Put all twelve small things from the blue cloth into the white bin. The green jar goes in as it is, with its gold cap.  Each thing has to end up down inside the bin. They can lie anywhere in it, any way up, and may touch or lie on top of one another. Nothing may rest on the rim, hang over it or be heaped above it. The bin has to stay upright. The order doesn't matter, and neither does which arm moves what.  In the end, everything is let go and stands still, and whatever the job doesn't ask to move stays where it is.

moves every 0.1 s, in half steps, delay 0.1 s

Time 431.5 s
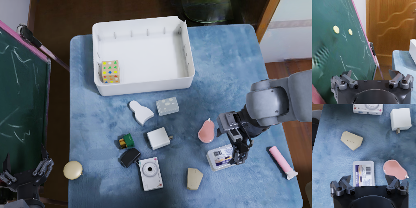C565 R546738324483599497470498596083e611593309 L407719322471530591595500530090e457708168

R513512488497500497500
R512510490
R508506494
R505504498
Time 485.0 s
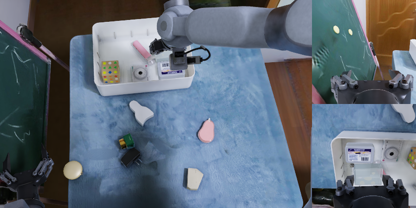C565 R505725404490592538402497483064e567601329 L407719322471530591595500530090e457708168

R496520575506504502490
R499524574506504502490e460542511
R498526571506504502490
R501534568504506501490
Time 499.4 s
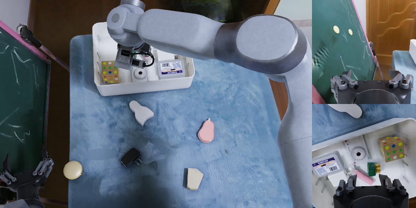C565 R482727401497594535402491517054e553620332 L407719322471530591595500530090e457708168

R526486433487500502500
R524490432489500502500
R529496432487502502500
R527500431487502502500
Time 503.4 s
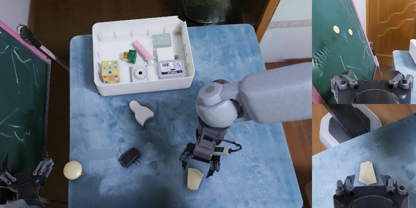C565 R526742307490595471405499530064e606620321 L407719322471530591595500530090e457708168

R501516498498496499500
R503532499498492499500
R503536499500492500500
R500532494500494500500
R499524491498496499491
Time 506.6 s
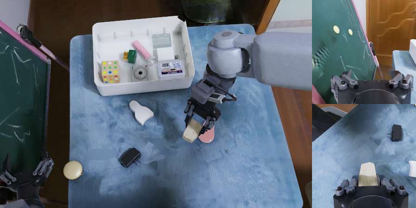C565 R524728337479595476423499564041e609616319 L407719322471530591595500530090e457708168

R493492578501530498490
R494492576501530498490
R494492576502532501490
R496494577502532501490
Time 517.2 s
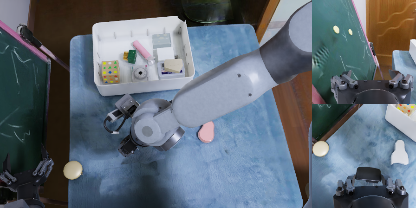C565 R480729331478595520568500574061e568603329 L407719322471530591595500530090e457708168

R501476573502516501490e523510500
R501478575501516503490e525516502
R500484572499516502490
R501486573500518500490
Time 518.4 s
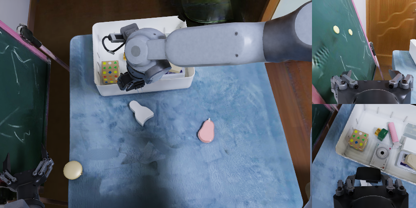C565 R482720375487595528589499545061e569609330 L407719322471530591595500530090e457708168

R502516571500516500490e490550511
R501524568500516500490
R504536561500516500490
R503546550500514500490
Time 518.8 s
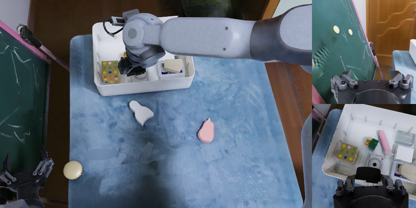C565 R482724387490595529593499537061e566615332 L407719322471530591595500530090e457708168

R502556535500512500490e487562506
R503552522502510501490e494562504
R500544511499510502490
R501530509
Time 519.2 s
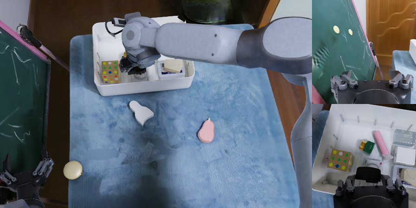C565 R483735392492595530596499530061e563625333 L407719322471530591595500530090e457708168

R498524506
R497522501e502530501
R501520503e504528499
R500518500
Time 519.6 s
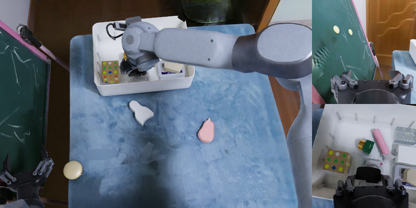C565 R482739393492595530596499528061e562629333 L407719322471530591595500530090e457708168

R501514504
R499512504
R499514502
R501510503500500500514
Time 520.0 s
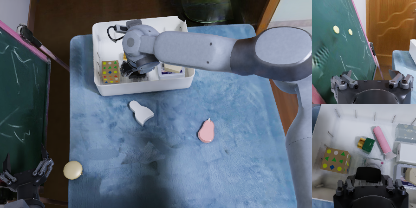C565 R482743393492595530596499528061e562632333 L407719322471530591595500530090e457708168

R501506503500500500514
R501502503500500500512
hold
hold
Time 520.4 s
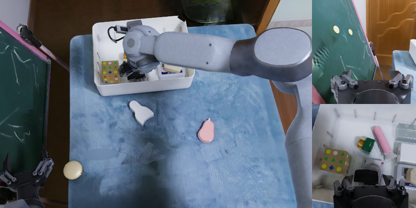C565 R482743393492595530596500528073e562632333 L407719322471530591595500530090e457708168

hold
R503478492
R505456485
R506426470506502502500
R505410457508502503500
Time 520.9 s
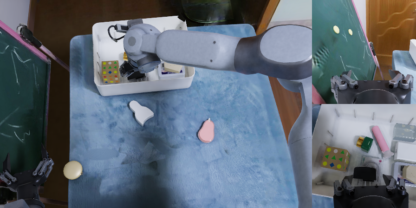C565 R484738391493595530596499527073e565630333 L407719322471530591595500530090e457708168

R502430441508500503500
R501452439507502505500e551502495
R508486431506502502500e546524495
R505502427505502504500
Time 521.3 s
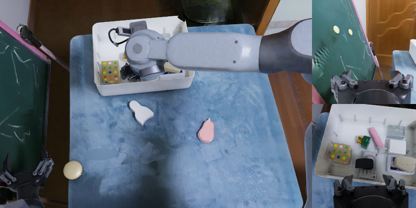C565 R486726382493593536597498524073e574625332 L407719322471530591595500530090e457708168

R505518427504500501507
R508526435504502501507
R512534436506502502508e514526497
R513538439506502502505
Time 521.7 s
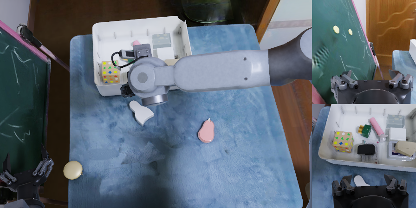C565 R488730368492591541598499522080e579629332 L407719322471530591595500530090e457708168

R507524458
R505520468
R506520472503502499500
R508522471
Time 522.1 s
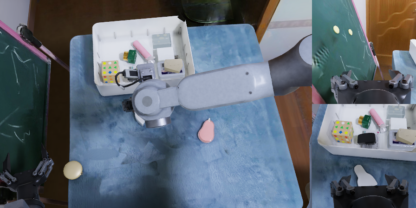C565 R489734362491590543598499521083e580632331 L407719322471530591595500530090e457708168

R504520478502500501500
R503518486e490492503
R504520484e486488503
R501512490
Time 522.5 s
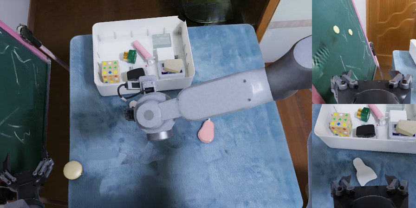C565 R490739357492590544598499521083e579633332 L407719322471530591595500530090e457708168

R503510492
R501512490502500501500
R501514490
R502514488e486492503
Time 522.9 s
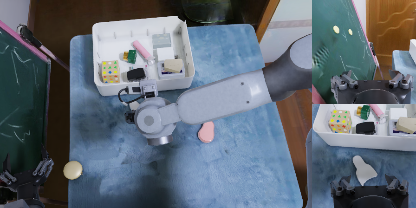C565 R490741356491589544598499520083e578632332 L407719322471530591595500530090e457708168

R502506494e489488502
hold
hold
hold
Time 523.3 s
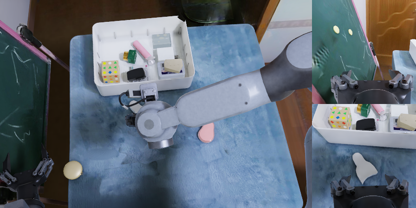C565 R490742355491589544598499521083e576632332 L407719322471530591595500530090e457708168

hold
R496514505
R494528511
R498538516
R500536519
R501528515501502498491e478498503
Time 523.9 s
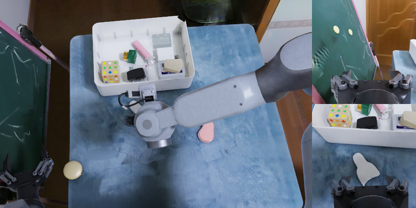C565 R489747357491589544598500521083e574634332 L407719322471530591595500530090e457708168

R500522511501502498491e478492503
R501508509503500499460
R502502507502500501460
R499498504500500500460
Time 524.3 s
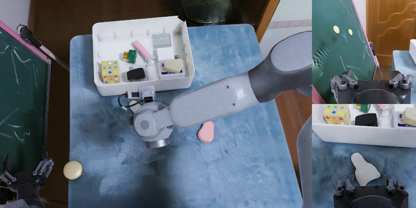C565 R489751358492589545598499520063e571634333 L407719322471530591595500530090e457708168

R501498503500500500460
R501488503500500500460
R501478503500500500460e502480501
R497458501e506470500
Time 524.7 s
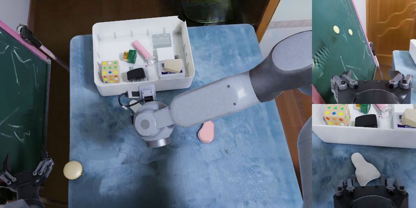C565 R489750359492589545598499520060e572632333 L407719322471530591595500530090e457708168

R497442501
R498460499
R496484501
hold
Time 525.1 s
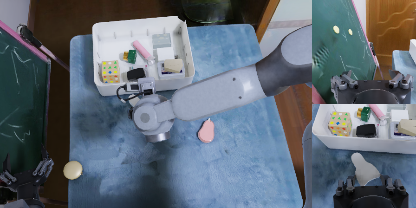C565 R489742359492589545598499520060e573627332 L407719322471530591595500530090e457708168

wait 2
R501474498
R502448501
R501414522
R505398538501498503490e548468490
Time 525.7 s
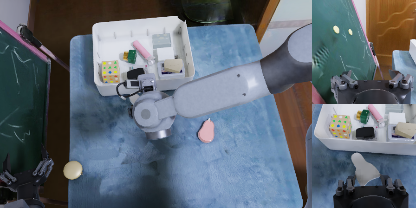C565 R490735359492589544598498520060e576624332 L407719322471530591595500530090e457708168

R509416557e551484489
R512446562501498503490
R518474568
R520482575502498501490
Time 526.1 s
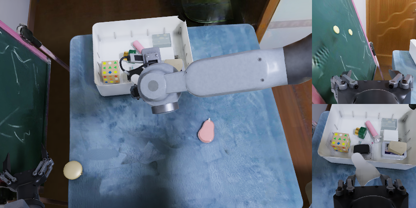C565 R492722369491589544597499522060e583621330 L407719322471530591595500530090e457708168

R522492576
R525498577e516518497
R526506575502500501490e513522498
R523512572
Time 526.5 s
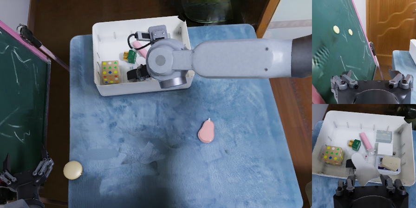C565 R496721383490589544597499524060e586621330 L407719322471530591595500530090e457708168

R523514572500500500490
R525516573
R525522573501498498490
R524524570
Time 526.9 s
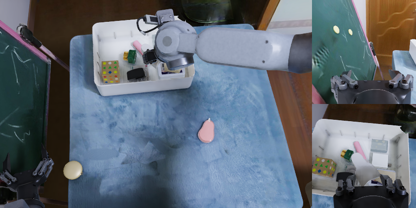C565 R500724399488589544596500526060e586624330 L407719322471530591595500530090e457708168

R524530568
R521536565500500500490
R516524540
R514528531
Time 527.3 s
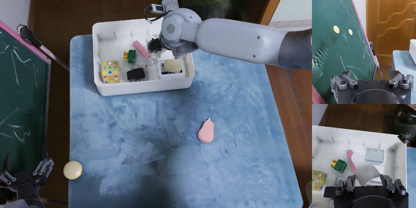C565 R503729409488589544596500527060e583626331 L407719322471530591595500530090e457708168

R504532529501498498490
R510536531e470502506
R509532522e473498505
R507522517
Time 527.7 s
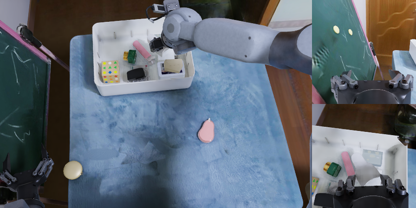C565 R504735414488589544596499528060e579628332 L407719322471530591595500530090e457708168

R502520511
R501520509
R502518507
R502516507e484492503
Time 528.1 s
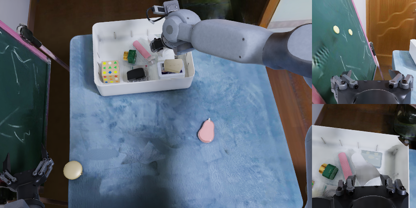C565 R505739417488589544596499527060e576629332 L407719322471530591595500530090e457708168

R500516506e482490502
R501512509
R502504507502500501515
R503504503500500500515
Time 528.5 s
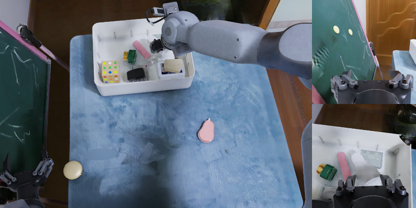C565 R504741418488589544596499527060e573629333 L407719322471530591595500530090e457708168

R502504501500500500513
Re494492500
Re494492500
hold
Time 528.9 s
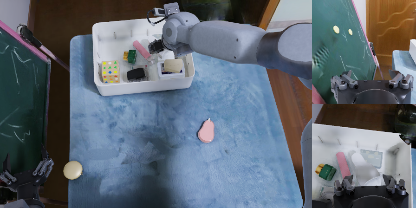C565 R505742418488589544596499527073e573629333 L407719322471530591595500530090e457708168

hold
hold
R504476489
R506452477
R516430450497504501500
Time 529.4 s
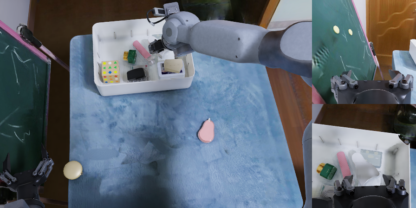C565 R506739416489589544596499527073e575626332 L407719322471530591595500530090e457708168

R520422426496508501500
R518440421496508501500
R514462426495504502500
R520486426494504500500
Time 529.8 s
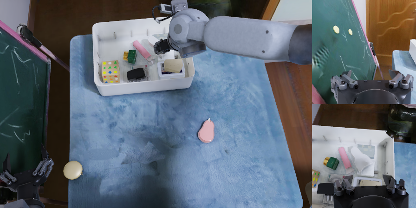C565 R510726404491590543598499522073e586617329 L407719322471530591595500530090e457708168

R525490430496508501500
R524500426496506501500
R529508425494506500500e548512483
R529514425494508500500e544520484
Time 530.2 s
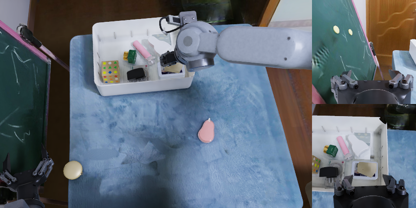C565 R517724389494591541599499516073e596616325 L407719322471530591595500530090e457708168

R524518426494508500500
R524520426494506500500
R526522427494506500500
R531524426494508500500
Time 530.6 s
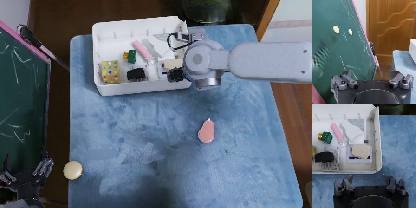C565 R521726378496592539599500511073e603618323 L407719322471530591595500530090e457708168

R531524426494508500500e536522483
R531524426494508498500e534526482
R526522427494508500500
R524520428494506500500
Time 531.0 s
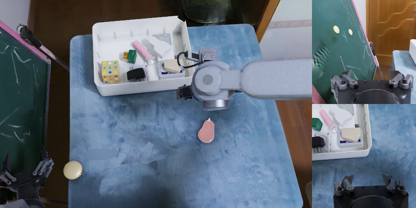C565 R528731363499593536600500504073e610622319 L407719322471530591595500530090e457708168

R530522428494506500500
R531526426494506498500
R529526432494506498500
R517520453e517518489
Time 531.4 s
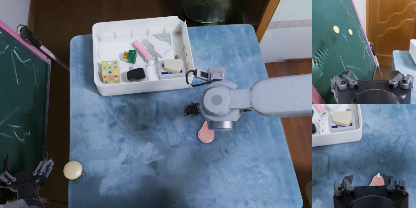C565 R533734350501594533600500499073e614624316 L407719322471530591595500530090e457708168

R517518464498504499500e517518489
R512516466
R508512471496502501500
R510516478
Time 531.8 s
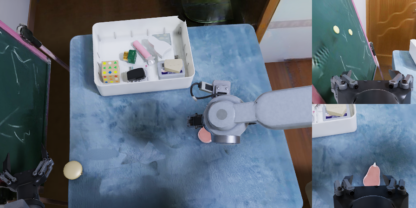C565 R535736345501594533600500497073e616626315 L407719322471530591595500530090e457708168

R511518481
R510520478
R509516482498502499500
R508516484
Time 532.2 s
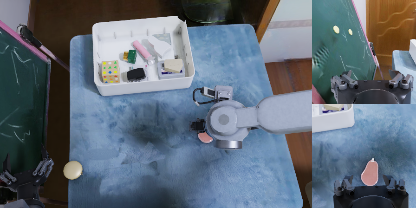C565 R537739342502595532600500496073e617627314 L407719322471530591595500530090e457708168

R508516484
R509516482
R507514486498502499500
R504510489
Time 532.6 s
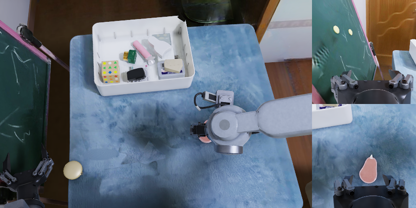C565 R538741340502595532600500496073e617627314 L407719322471530591595500530090e457708168

R503506492
R502504494
R502504494
R502504494
R502504494
R502504494
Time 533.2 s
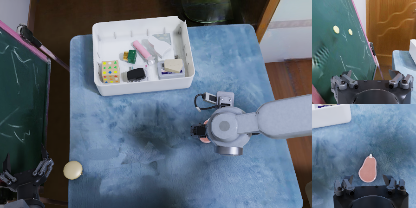C565 R538742340502595532600500495073e617628314 L407719322471530591595500530090e457708168

R501502496
hold
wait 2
R499516504
R499530508
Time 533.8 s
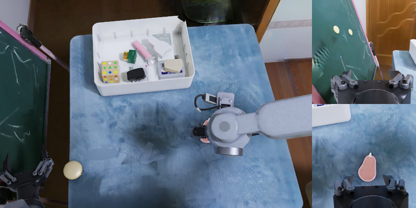C565 R537743339502595531600500495073e617628315 L407719322471530591595500530090e457708168

R503536514
R505534515501502498500
R504528512500502500490
R502520511500502500490
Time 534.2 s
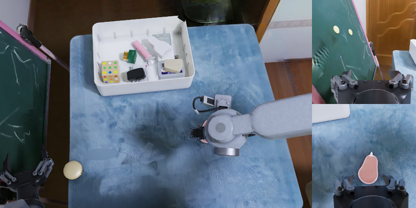C565 R538749341502595531600500495072e614630316 L407719322471530591595500530090e457708168

R504510508501502498460e488492509
R501502504501500498460e488488509
R500496506502500501460
R500496506502500501460
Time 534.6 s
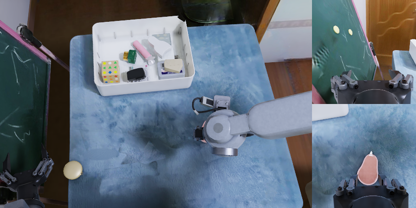C565 R538751341503595531600499494048e613629317 L407719322471530591595500530090e457708168

R502488505500500500460
R501476504500500500460
R499456504
R494440504
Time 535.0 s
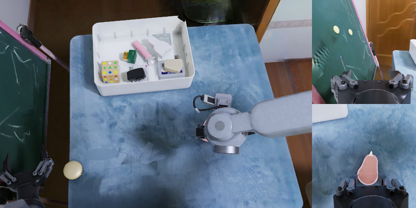C565 R539748341503595530600499494048e614628317 L407719322471530591595500530090e457708168

R494458506
R494484504
hold
hold
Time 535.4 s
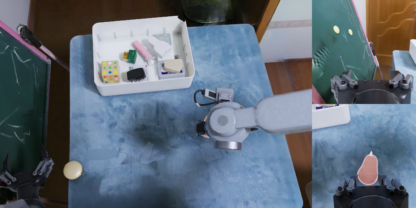C565 R538742342503595530600499494048e616626315 L407719322471530591595500530090e457708168

R499472502
R499448504
R480424525502498501490
R467416539502496501490
R457432555503494503490
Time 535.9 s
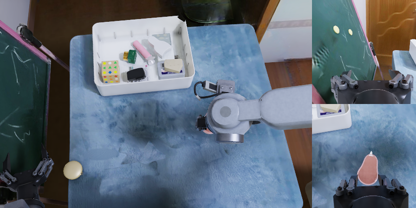C565 R537732343503596529600498495048e617623314 L407719322471530591595500530090e457708168

R458456559e477498517
R459474560502498501490e468506523
R455484560
R457492561502498501490
